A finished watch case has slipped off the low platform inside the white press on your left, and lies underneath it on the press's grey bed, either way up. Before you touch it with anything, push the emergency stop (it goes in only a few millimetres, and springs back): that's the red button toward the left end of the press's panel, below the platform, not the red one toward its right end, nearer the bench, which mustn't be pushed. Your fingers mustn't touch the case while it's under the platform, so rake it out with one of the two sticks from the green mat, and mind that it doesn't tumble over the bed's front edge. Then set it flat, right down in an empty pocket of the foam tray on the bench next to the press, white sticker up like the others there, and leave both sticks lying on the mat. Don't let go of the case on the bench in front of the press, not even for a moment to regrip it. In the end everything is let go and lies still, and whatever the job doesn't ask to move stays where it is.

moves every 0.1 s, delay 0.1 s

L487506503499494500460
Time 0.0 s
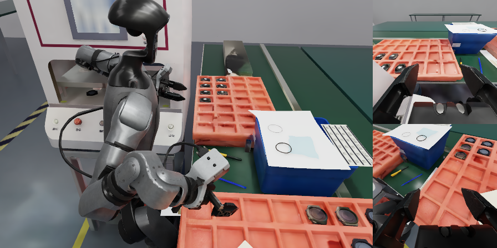C534 R520608340570558542549504413080e455603330 L498609462596527493494499400080e414572458

L473512506498488499460
L470513506498487499460
L468513502498488500460
L465512501498488500465
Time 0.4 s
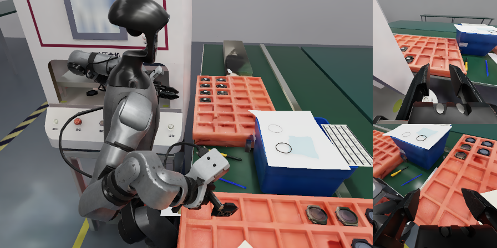C534 R520608340570558542549504413080e455603330 L490612466597525508509496401027e410573449

L467510501498488500481e496493474
L466509501498489500500e499491478
L463507501497488501500
L463506502497487501500
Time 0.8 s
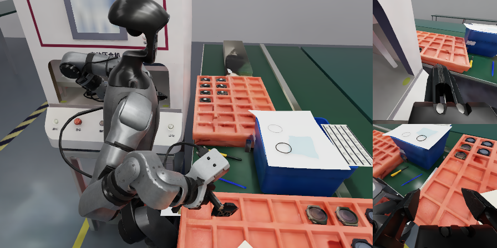C534 R520608340570558542549504413080e455603330 L478615467594525523526493404000e409571439

L463505502497487501500
L461504504497486500500
L462504504497486501500
L461504504497486501500
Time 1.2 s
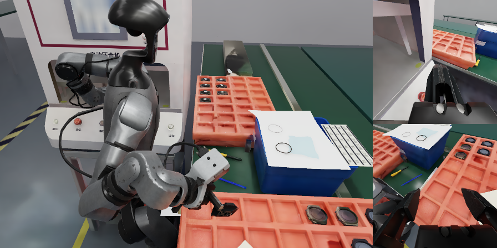C534 R520608340570558542549504413080e455603330 L465617469589525538541491409000e409569431

L458504505497485502500
L460504506497485502500
L459504506497485502500
L457505507497484502500
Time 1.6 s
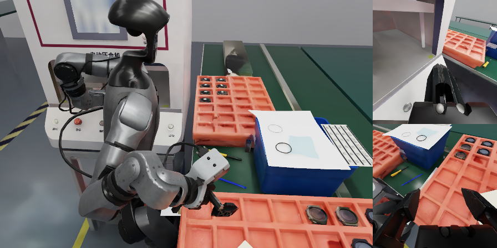C534 R520608340570558542549504413080e455603330 L452618471581526552556488418000e410568427

L459505506497485503500
L458506507497485504500
L456507507497484504500
L457508507497485504500
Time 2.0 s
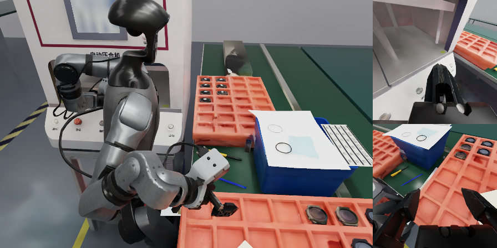C534 R520608340570558542549504413080e455603330 L440620473571529564570486430000e410569425

L458509507497485504500
L456510507497484504500
L458509507498485504500
L457510507498485504500
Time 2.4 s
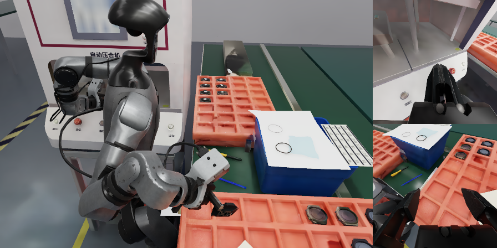C534 R520608340570558542549504413080e455603330 L427623476558531575581484444000e410571423

L455511507498484505500
L456510507498485505500
L456510506498484506500
L454510506498484506500
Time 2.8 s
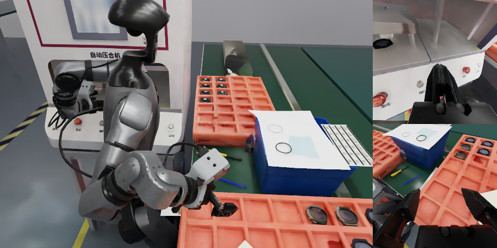C534 R520608340570558542549504413080e455603330 L414628478544534583590485459000e410575423

L457510505498484506500
L455510504499484506500
L453511503499483507500
L457509501499485507500
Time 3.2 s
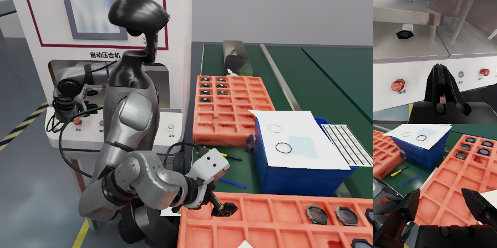C534 R520608340570558542549504413080e455603330 L402634480528537589596486476000e410580423

L457508497500484507500e504515492
L459508493501484507500e505517490
L462507492500485508500
L473501497499492507500
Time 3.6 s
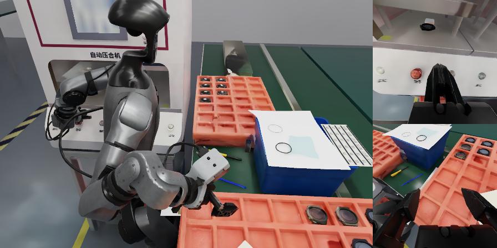C534 R520608340570558542549504413080e455603330 L391639479509537592599489495000e411587421

L477499493500493506500
L480500491500493505500
L479499490501492505500
L480497492501493506500e505507492
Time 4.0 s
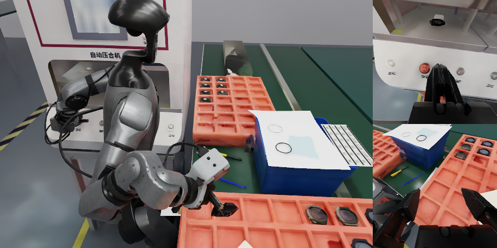C534 R520608340570558542549504413080e455603330 L386642477501538592600492503000e412590421

L482496492501494505500e505506492
L484497493500496505500
Re500500500 L487494498500498505500e499499501
L487495495500497504500
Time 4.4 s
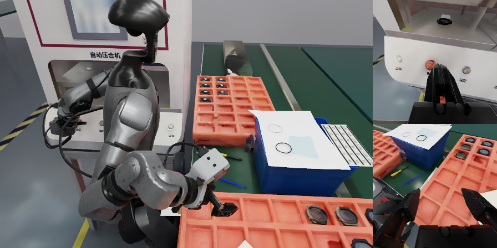C534 R520608340570558542549504413080e455603330 L383643475494537593599493509000e414593419

Re500500500 L489494496500498504500e498497502
L486495495500497504500
Re500500500 L489496495500498504500e499498502
L487495495500497504500
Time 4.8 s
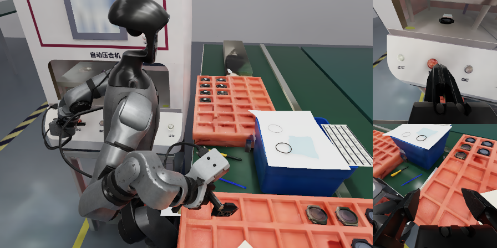C534 R520608340570558542549504413080e455603330 L382644474492537593599494511000e414593420

L489494497500498504500
L490494497500498504500
L492494498500499503500
L492494498499499503500
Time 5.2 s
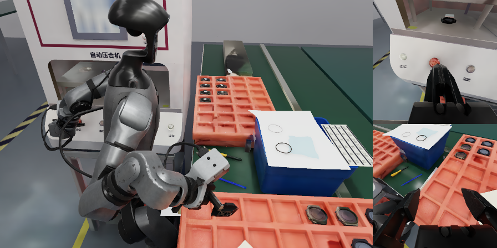C534 R520608340570558542549504413080e455603330 L381644473491536593599495512000e414594420

L492495498499499503500
L492495498499499503500
L492494498500499503500
L494495499
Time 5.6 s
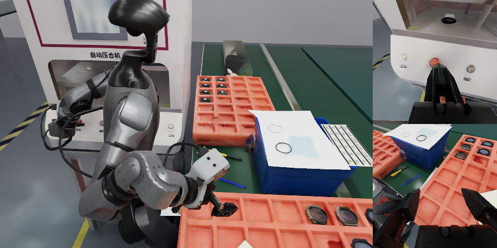C534 R520608340570558542549504413080e455603330 L381644473490536593599495512000e414594420

L496496500
L497497500
L498498500
hold
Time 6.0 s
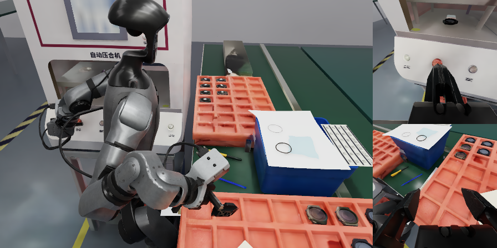C534 R520608340570558542549504413080e455603330 L379643473489536593599497513000e414593420

hold
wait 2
L500504503497501500500
L500507505495501500500
L500508504495501499500
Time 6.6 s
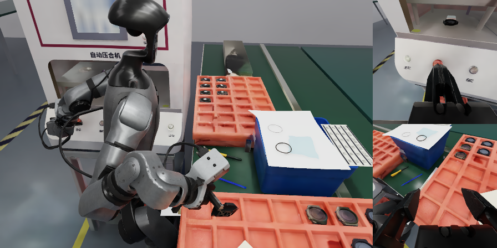C534 R520608340570558542549504413080e455603330 L379643474489537592599497512000e414593420

L500510502494501499500
L500511503493501499500
L501509503494501499500
L501510502494501499500e501502500
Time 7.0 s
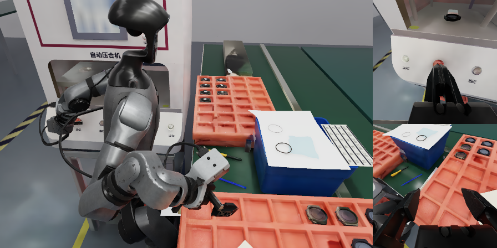C534 R520608340570558542549504413080e455603330 L378645476490542590599497512000e413593423

L501511503493501499500e500502501
L500508503495501500500
L501510504494502499500
L501510505494502500500
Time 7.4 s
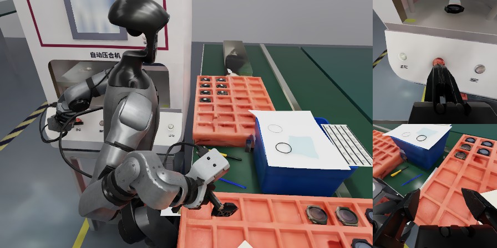C534 R520608340570558542549504413080e455603330 L378647477492548588599498511000e412593424

L501510504495501499500
L503511503495501499500
L505512504495501499500
L507511506496501499500
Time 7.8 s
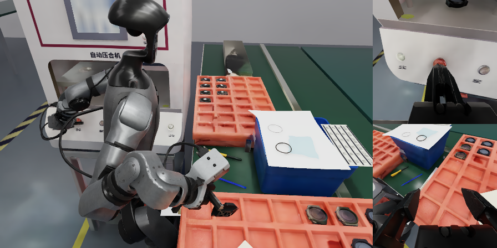C534 R520608340570558542549504413080e455603330 L378649479492551585599498510000e412593426

L509511505
L511511505
L512511506
L514512506
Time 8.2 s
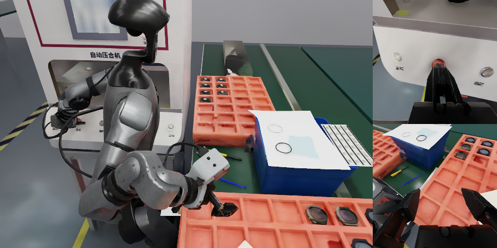C534 R520608340570558542549504413080e455603330 L378651480491553584599499511000e412593427

L515513508
L517515510499502498500
L519517512498502497500
L519517512498502497500
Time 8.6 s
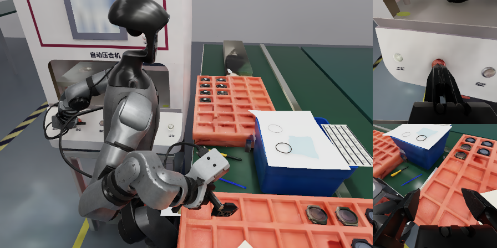C534 R520608340570558542549504413080e455603330 L378651480489552585599501512000e412593426

L500500500500500500500
hold
L505502502
L504503502
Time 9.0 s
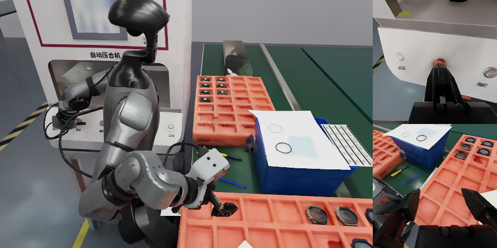C534 R520608340570558542549504413080e455603330 L378651480488552584599502513000e412593426

L504503502
L504503502
L504503502
L504503502
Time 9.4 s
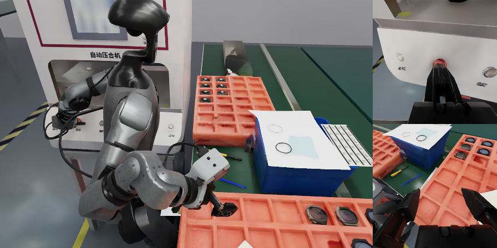C534 R520608340570558542549504413080e455603330 L378651480488552585599502513000e412592426

L505493494499501500530
L506483486499503500530
L519475492498510499522
L527471500497514499505
L537476508497517497500
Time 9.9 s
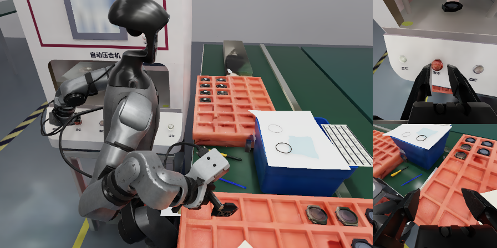C534 R520608340570558542549504413080e455603330 L381644478493553585600502507029e411586423

L543484509497517496500
L538489507498515497500
L538493503498514497500
L539497501499513497500
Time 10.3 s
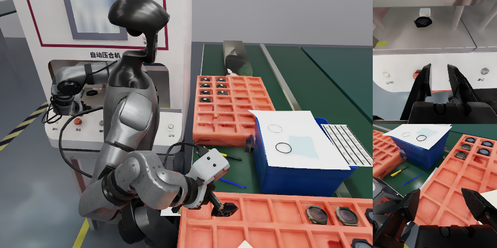C534 R520608340570558542549504413080e455603330 L394637482512555583599498487029e410577422

L542497500499514497500
L529498499500510498500
L529498498500510499500
L533499497500511498500
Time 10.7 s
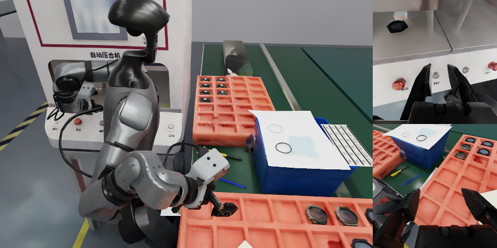C534 R520608340570558542549504413080e455603330 L406637482525555580596495473029e410574423

L542498496500513497500
L530498497500509498500
L531498496500510498500
L535498495500511498500
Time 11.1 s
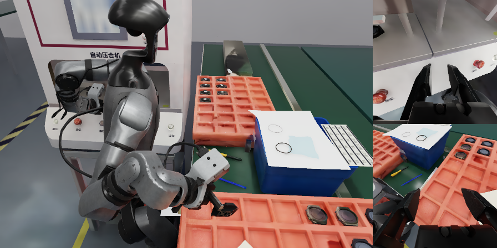C534 R520608340570558542549504413080e455603330 L418636482537554576592492461029e410573423

L542498494500513497500
L531498495501510497500
L532498495501510497500
L536498494501511497500
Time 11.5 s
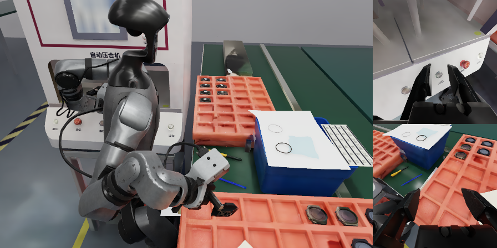C534 R520608340570558542549504413080e455603330 L429636481548553571586491449029e410572425

L546497493500514495500
L534498494500510496500
L534498493500510496500
L538498491500511496500
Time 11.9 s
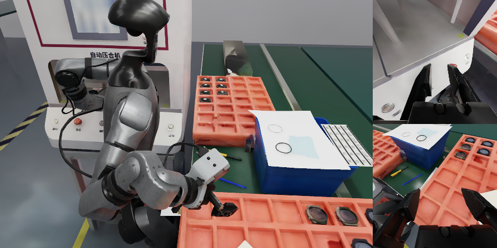C534 R520608340570558542549504413080e455603330 L441635480558550564578489438029e409573427

L546497490500514495500
L534497492500510496500
L534497491500510496500
L537496489500511495500
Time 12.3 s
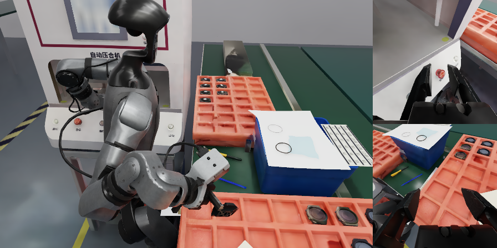C534 R520608340570558542549504413080e455603330 L452634478568548556568487428029e409574430

L545495487501515494500
L533495490501510496500
L533495488501510496500
L537493487501511495500
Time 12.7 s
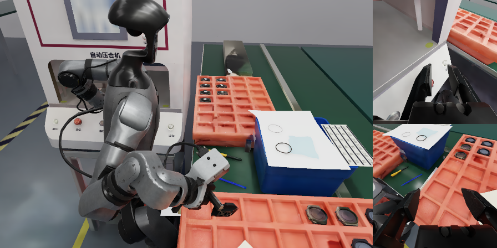C534 R520608340570558542549504413080e455603330 L464634475576545546558485420029e408577434

L545492484501515494500
L532493487501510496500
L531492486501510496500
L535491484501511495500
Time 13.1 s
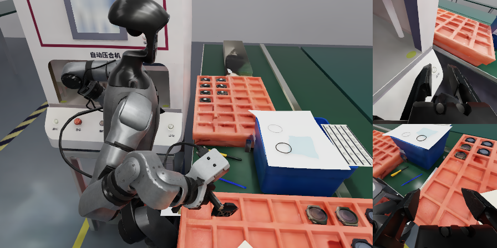C534 R520608340570558542549504413080e455603330 L475632471583542536546485412029e408580438

L543489480502515494500
L530491485501510495500
L530491484501510495500
L534490481502511495500
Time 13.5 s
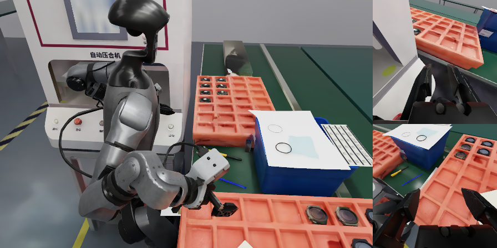C534 R520608340570558542549504413080e455603330 L486631467589538525533485407029e410585444

L541487476502515494500
L528490481501510496500e509512521
L526491480501510496500e511513521
L531490476501511495500
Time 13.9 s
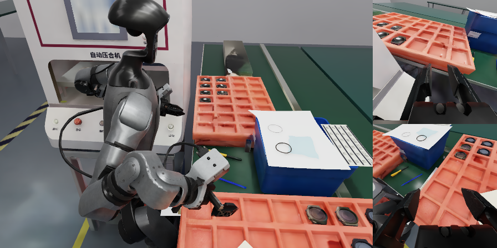C534 R520608340570558542549504413080e455603330 L497629462593535514519487403029e413591451

L538488472501514494500
L525491478500510496500
L523493476500510497500
L527492472500512497500
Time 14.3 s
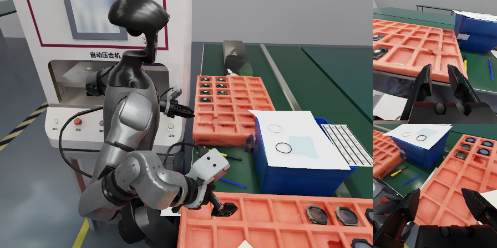C534 R520608340570558542549504413080e455603330 L507628455595531502506490401029e419597459

L534490466501515496500e534523525
L522493474500510498500e525513518
L518496472500510499500
L520495468500511499500
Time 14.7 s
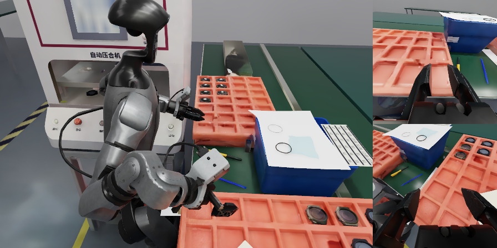C534 R520608340570558542549504413080e455603330 L516627447595530491493492401029e428604465

L526492461502515498500
L516496470501511500500
L511498467501510501500
L511499462502511502500
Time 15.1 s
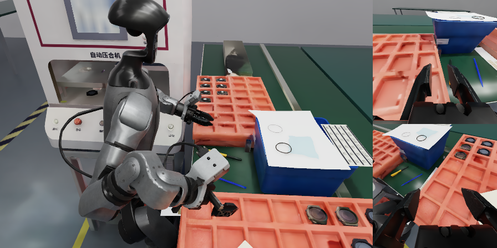C534 R520608340570558542549504413080e455603330 L523626438593531480480495402029e439609468

L514497454503514501500e542515503
L506502452503515503500e538513500
L499507452503514505500
L496509452503514505500
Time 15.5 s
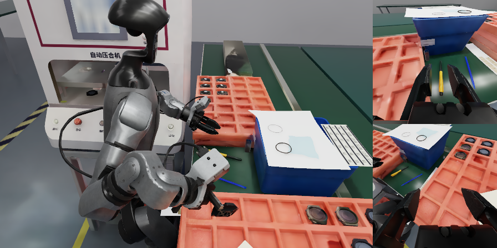C534 R520608340570558542549504413080e455603330 L527628425588535469467498405029e450614468

L495511454503513505500
L492516457504512506500
L490517461504511505500
L493509471503508502500
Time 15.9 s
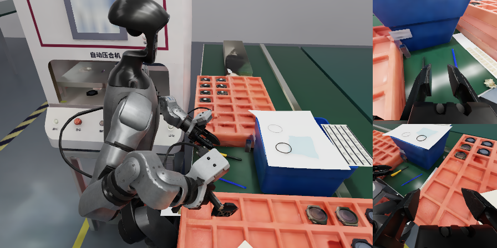C534 R520608340570558542549504413080e455603330 L525635411579545459456497410029e458619463

L496506477503507501500
L497504479502506500500
L497503479502506500500
L498501481501505499500
